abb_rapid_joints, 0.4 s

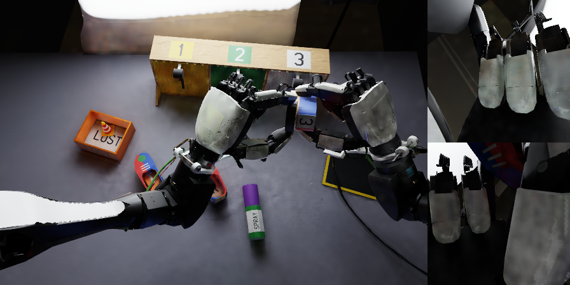R joints -53 -65 69 6 88 -41, 470 -99 209, 5 100 -6, -63 -2 -78, 42, tips 39 105 69, 43 38 74, 22 73 5, 37 71 -9, 48 71 -25. L joints 40 -83 66 -11 -86 55, 439 -66 236, -15 -98 14, 63 1 78, 42, tips 44 -105 71, 44 -37 75, 22 -72 11, 34 -72 -3, 47 -70 -18. Camera 173 51 726, 40 1 -92, 2 -100 0
T_ROB_R: MoveAbsJ [-52.7,-65.1,69.0,5.6,87.6,-41.2], vmax, fine, tool0;
T_ROB_R: g_MoveTo 42.4;
T_ROB_R: Set_thumb [39.5,104.5,68.7];
T_ROB_R: Set_index [42.8,37.7,74.5];
T_ROB_R: Set_middle [22.1,73.4,4.7];
T_ROB_R: Set_ring [36.8,71.4,-9.0];
T_ROB_R: Set_little [48.3,70.6,-25.5];
T_ROB_L: MoveAbsJ [39.7,-83.4,65.8,-10.9,-85.8,55.4], vmax, fine, tool0;
T_ROB_L: g_MoveTo 42.4;
T_ROB_L: Set_thumb [44.2,-105.3,71.5];
T_ROB_L: Set_index [43.8,-36.8,74.6];
T_ROB_L: Set_middle [21.9,-72.2,10.8];
T_ROB_L: Set_ring [34.3,-71.6,-3.3];
T_ROB_L: Set_little [47.0,-70.1,-18.2];

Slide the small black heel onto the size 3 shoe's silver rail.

T_ROB_R: MoveAbsJ [-52.7,-65.1,69.1,5.9,87.6,-41.3], vmax, fine, tool0;
T_ROB_R: g_MoveTo 24.2;
T_ROB_L: MoveAbsJ [39.6,-83.7,66.2,-10.6,-86.1,55.2], vmax, fine, tool0;
T_ROB_L: g_MoveTo 59.6;
T_ROB_L: Set_thumb [44.2,-105.4,71.5];
